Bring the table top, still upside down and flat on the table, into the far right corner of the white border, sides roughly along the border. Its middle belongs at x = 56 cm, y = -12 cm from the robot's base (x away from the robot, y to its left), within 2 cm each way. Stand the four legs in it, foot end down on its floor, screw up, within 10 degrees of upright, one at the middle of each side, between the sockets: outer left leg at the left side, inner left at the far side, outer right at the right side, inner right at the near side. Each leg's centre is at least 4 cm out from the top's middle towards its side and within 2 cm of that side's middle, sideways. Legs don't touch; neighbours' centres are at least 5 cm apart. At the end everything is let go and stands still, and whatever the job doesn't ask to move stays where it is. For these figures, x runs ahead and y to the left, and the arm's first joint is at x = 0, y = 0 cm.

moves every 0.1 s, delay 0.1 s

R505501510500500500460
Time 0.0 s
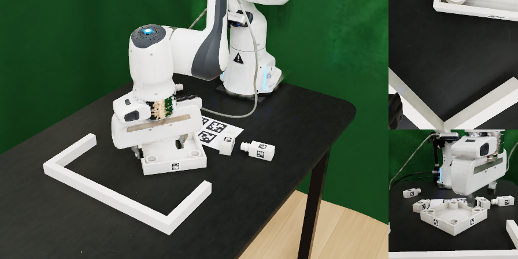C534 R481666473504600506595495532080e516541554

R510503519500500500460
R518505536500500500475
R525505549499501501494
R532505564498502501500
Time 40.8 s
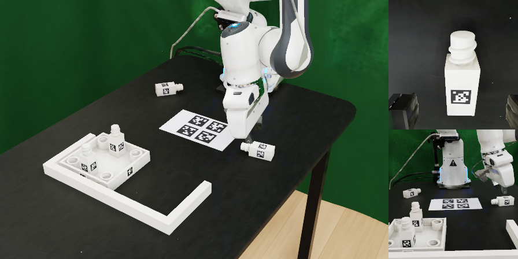C534 R541682511521597490541500591059e546534558

R499535496
R498528498
R497521501
R497513501
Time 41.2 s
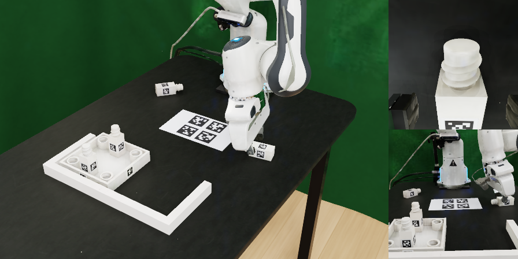C534 R542690511521597491541499591059e548539550

R497507500
R497503498
R497501498
R497501498
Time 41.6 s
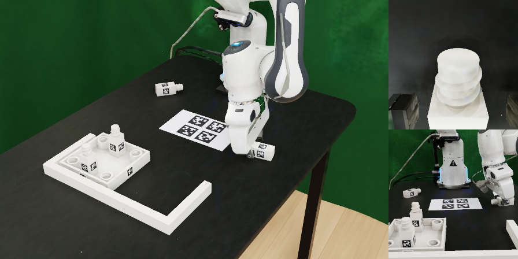C534 R541692512520598492540499591059e548541548

R497501499
R498501500500501500460
R499501500500501500460
R500501500500500500460
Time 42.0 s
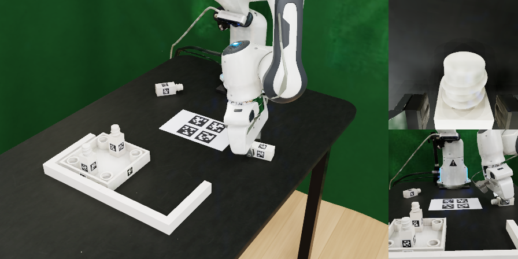C534 R541692511520598491541500591037e547541548

R500500500500500500471
R500500500500500500471
R500500500500500500471
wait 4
R500495500
R499490500
R492480498
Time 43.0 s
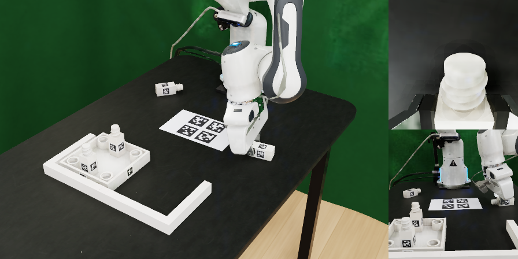C534 R541692511520598491541500591029e547540548

R486470497
R472459495501502501490
R461452496501503501490
R449450496502504502490
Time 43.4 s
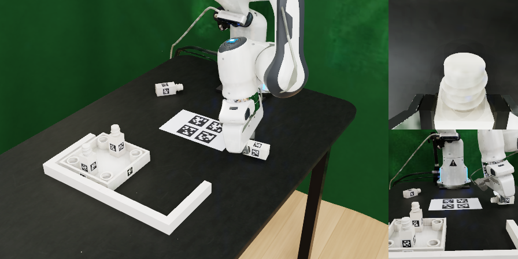C534 R533686507516598492540501592029e545537553

R444452497503505502490
R439459497506507504490
R436465497508508506490
R434472495511509511490
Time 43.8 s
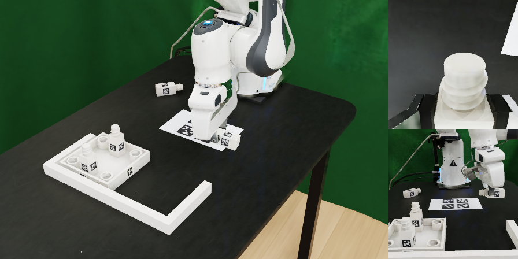C534 R510674502508600494543502590029e539532561

R432478490514509515490
R431484487518510521490
R429489486521510526490
R431495486525509532490e524527452
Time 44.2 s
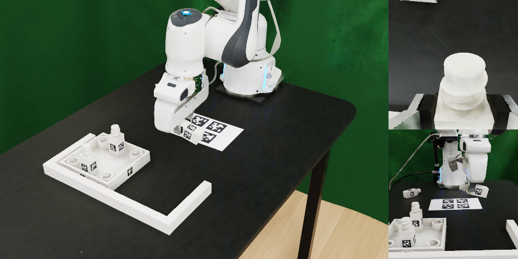C534 R491667500493600504549500587029e537532562

R433499487528508537490e534538440
R437501488529507541490
R440501489529505543490
R446501490529503545490
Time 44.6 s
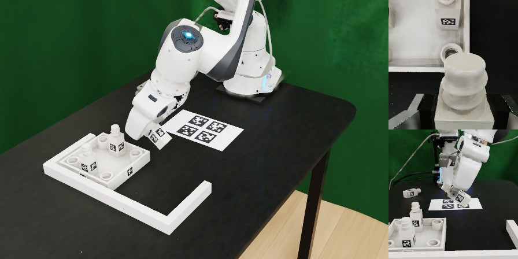C534 R470667496460587531555496583029e545543546

R449500491529501546490
R455498492527500546490
R459496493526498545490
R465496493522498541490
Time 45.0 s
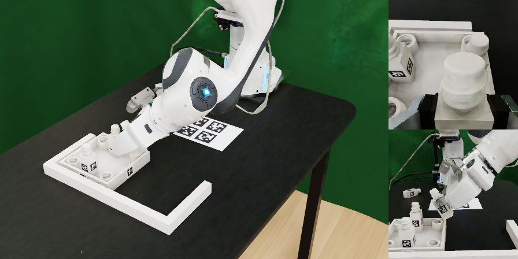C534 R458670494433556549556495582029e557562531

R470496494519497538490
R480503493512498528490
R488508494507499520490
R494506494503500514490
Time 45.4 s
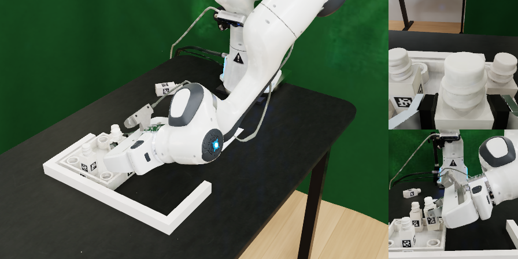C534 R453675493420530553554496584029e564581523

R498503496501501510490
R499496498500502507490e496504498
R499491500500503506490e495497499
R499488501499504505490
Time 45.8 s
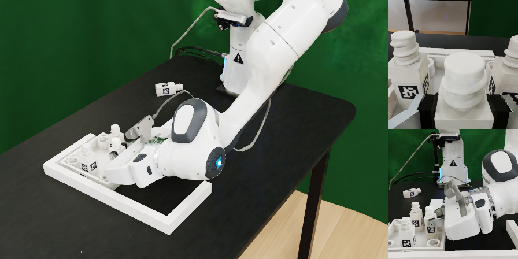C534 R452679492418526551552496585029e566588522

R498487501499504505490
R498487502499503505490
R498488502499503505490
R500495501499502504490
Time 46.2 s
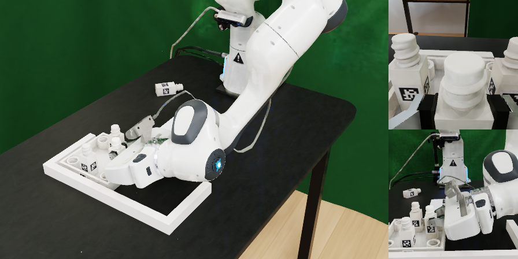C534 R452678492418523553554498584029e565588522

R503504499
R504510499
R503511499
R501507500
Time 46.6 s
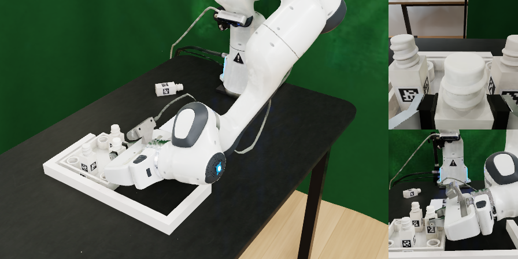C534 R453680492419523553555500584029e564589521

R499503500
hold
hold
hold
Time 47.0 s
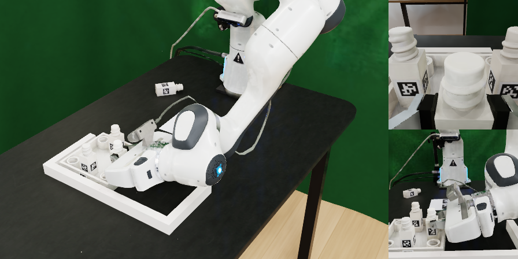C534 R453680492419523554555500583030e564589521

hold
R500501500501500501531
R500501500501500500531
R500501500500500500524
R500500500500500500505
hold
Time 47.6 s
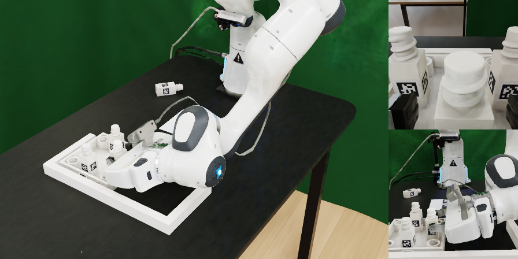C534 R453681492419522554555500583059e564590521

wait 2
R502495498
R505491497
R510482494
R514473491
R520463491499503500500
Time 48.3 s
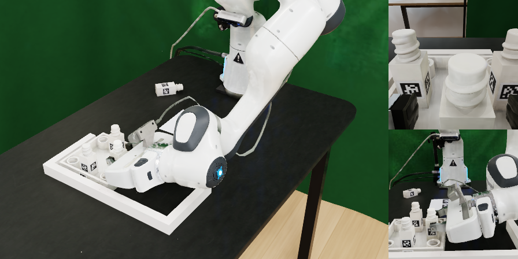C534 R454679490418521554555500583059e564588521

R525456491499505500500
R527454496497512501500
R527456501496517501500
R525463508494526503500
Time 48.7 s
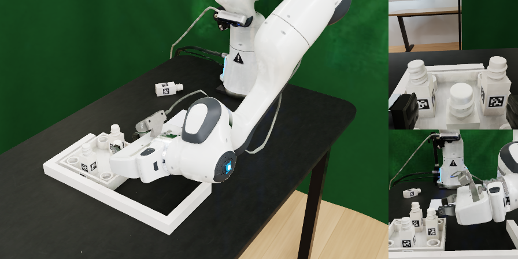C534 R460666488423518561562505578059e566584523

R522469513492531504500
R519476519491538507500
R515483522489542509500
R511490526488545510500
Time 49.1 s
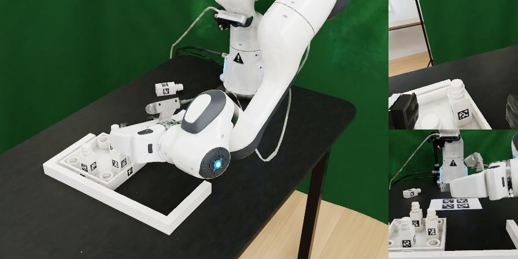C534 R467657493443517580582514555059e564581523

R508495528487546511500e459506489
R506501533487546511500e460501492
R507504536486546512500
R508507541484545512500
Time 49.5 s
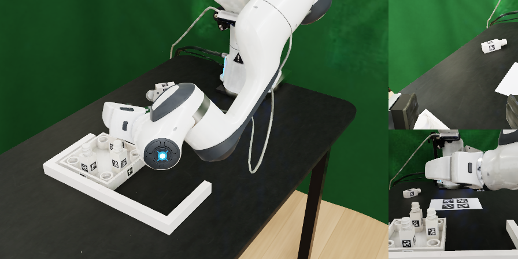C534 R470655505489524596595531503059e552581521

R510509544482544513500
R512511552479543514500
R515512559477542515500
R517515566473538516500
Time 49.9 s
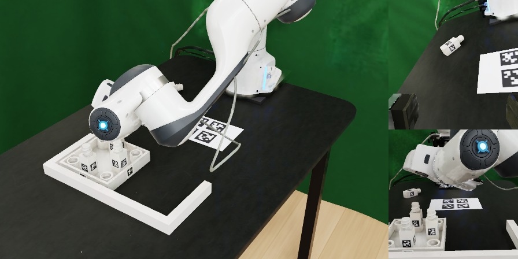C534 R470658519526540588581541457059e546577521

R518517572471535518500e510430535
R522519577469530520500e516426542
R525521579468527521500
R529523581467523521500
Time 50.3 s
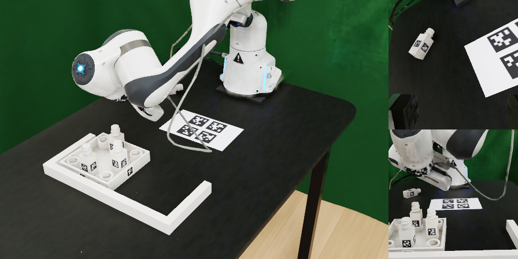C534 R469663537540563567558540429059e547566526

R529524583467520522500
R529525585467515522500
R527525587468511522500
R526524586469508520500e469439563
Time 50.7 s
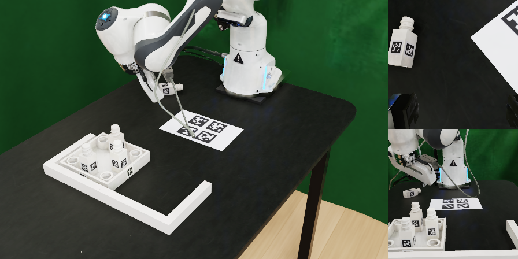C534 R473670562532587537535526410059e550552537

R525522583471506519500e443438573
R523517572474504517500
R520514563476503515500
R516510546481502511500
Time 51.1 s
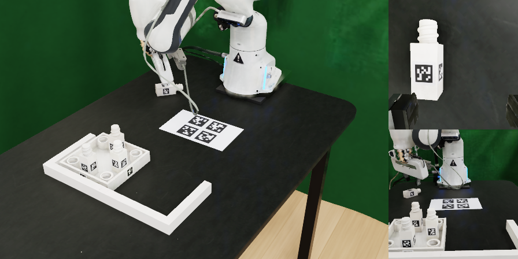C534 R479677589515598511527506404059e537538553

R512506534485502509500e448472571
R508502519490501507500
R506500511496499506500
R507500507501498504500
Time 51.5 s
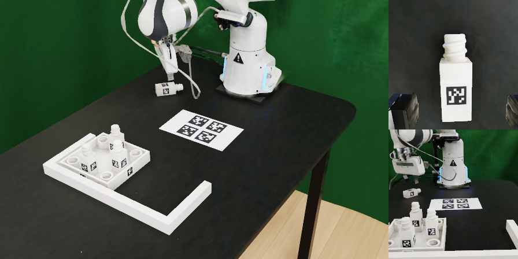C534 R480679595509599494524492403059e524531568

R507500507503498503500
R507499509504499503500
R507499511504499503500
R506499510503499502500
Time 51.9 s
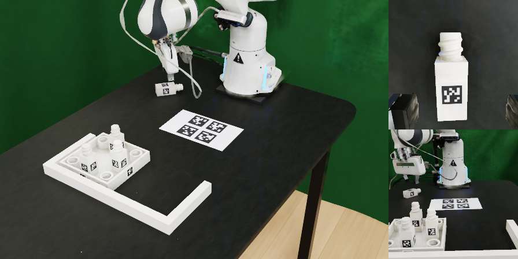C534 R481679595508600495525494403059e523531570

R505499506
R503499503
hold
hold
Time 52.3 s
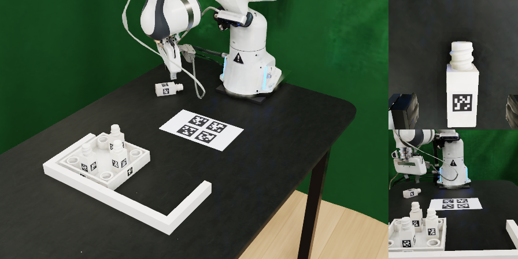C534 R482679597507600497526496403059e523530570

hold
hold
hold
hold
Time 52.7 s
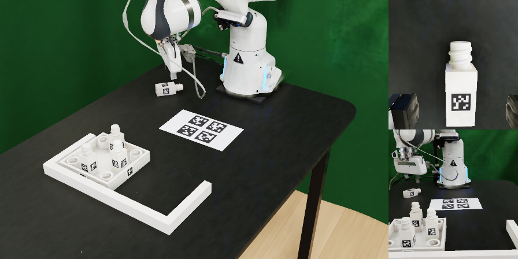C534 R482679597507600497526495403059e523530571

hold
hold
R499505499500500506500
R499510499500501513500
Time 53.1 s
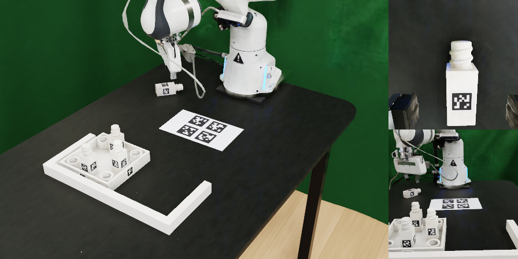C534 R482679597506600497525495403059e523530571

R499521499500501516500
R497531500500500518500e487546423
R493535502502499514500e485553417
R490539504503498510500e484558418
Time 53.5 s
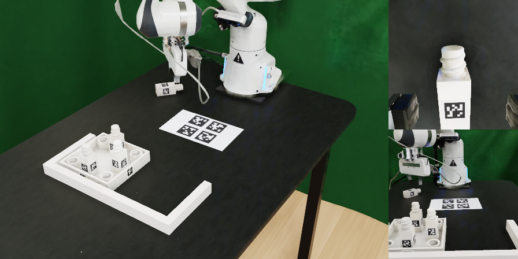C534 R485682595493600494523496403059e521534564

R491534507504498505500
R494528508504498502500
R496520507503499500500
R496514504
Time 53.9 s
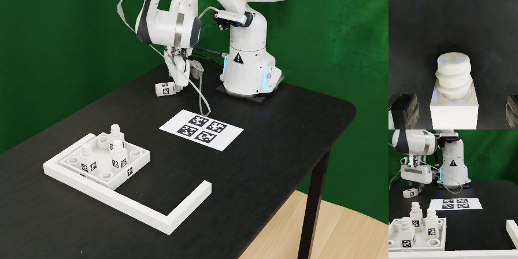C534 R484690596486599497525500403059e519544548

R496510503
R496508501
R497507501
R498507500
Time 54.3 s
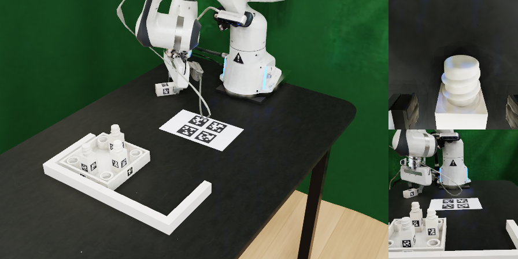C534 R484691597486599498525501403059e519547545

R498506501499500500460
R499505501500499500460
R499503501500499500460
R500502500500499500471
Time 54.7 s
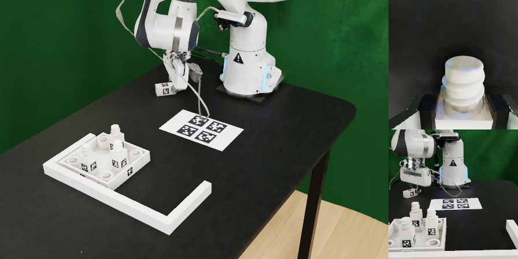C534 R483692597487599496525500403029e517548545

R500502500500500500471
R500502500500500500471
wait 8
R500497500
R499493499
R492489492499501497490
R486485484499503495490
R475481474497506493490
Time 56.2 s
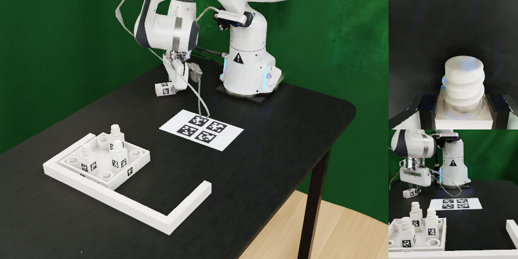C534 R483692596488599497525500403030e517547546

R468477467496508492490
R462475461495509490490e495462560
R459473458495510489490e499464558
R456471454494512488490
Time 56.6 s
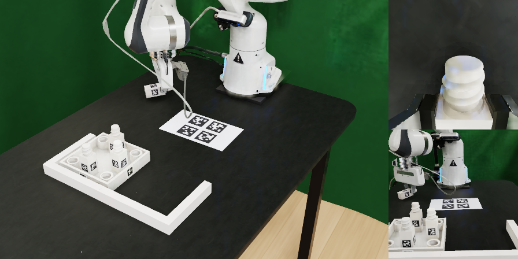C534 R472687587501600495518495402029e515541555

R454469450494514487490
R454469444493516483490
R455469440493516479490
R456469437495516475490
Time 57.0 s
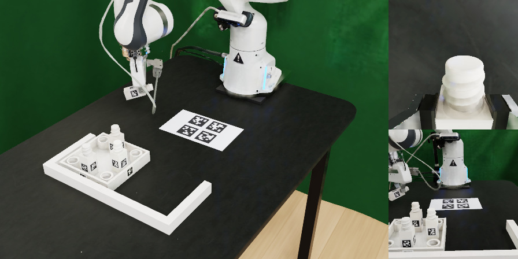C534 R459681574514598487506487401029e515536563

R456470435496516472490
R458474436498515469490
R459478438499514466490
R464483439500513464490
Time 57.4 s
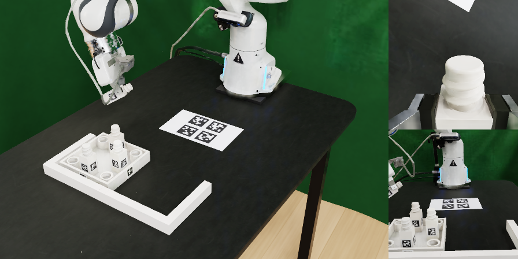C534 R446670550540587470482476405029e509541560

R468486438500511462490e448550477
R473489435499511461490e445554483
R476489432498511460490
R480491432497510459490
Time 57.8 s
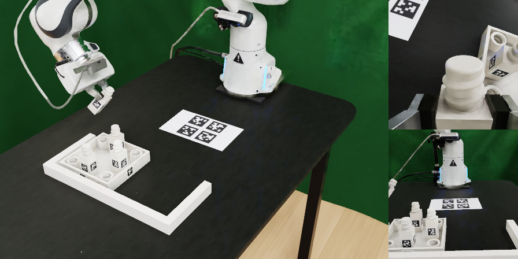C534 R440665533563567461465479409029e498552555

R484493433497508459490
R489499439497506461490
R494503445497505464490
R497513456499503471490
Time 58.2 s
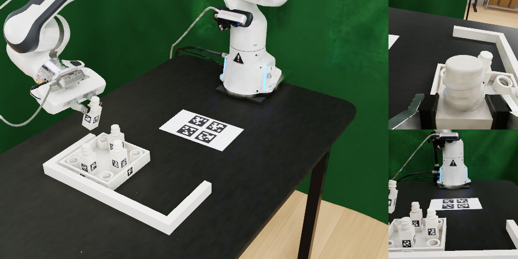C534 R436663513578534447448488415029e484567554

R499520466500501477490
R497523480502499485490
R495524490503498491490
R494519496504497494490
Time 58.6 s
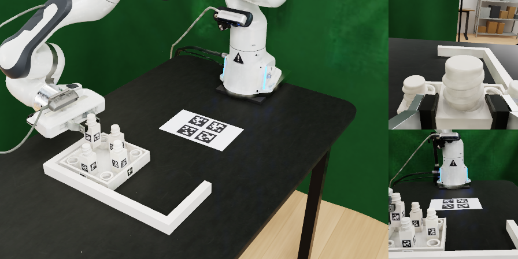C534 R436671504581515443443495418029e476581554

R494513498504497496490
R496504497504497497490
R498499496505497497490
R499495495505497497490
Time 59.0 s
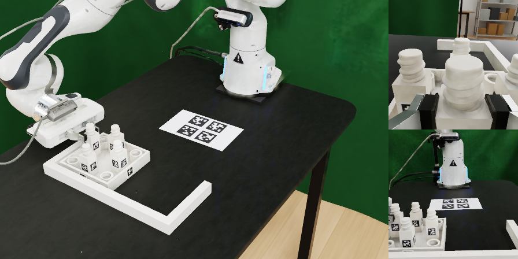C534 R435677505581514443443495418029e474588555

R500494495505498497490
R500494496505498497490
R501494496505498497490
R499501498504498498490
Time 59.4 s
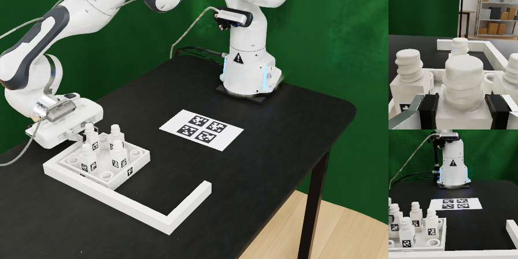C534 R435676504581513444443497418029e474588555

R498509500503498499490
R499514501
R500516502
R499512503e495509505
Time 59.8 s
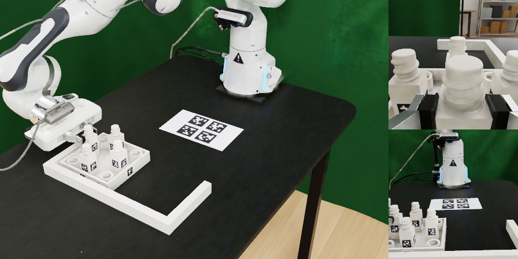C534 R434678503582514445444500417029e473590555

R499507502e496505505
R498503502
R498502502
R499502502
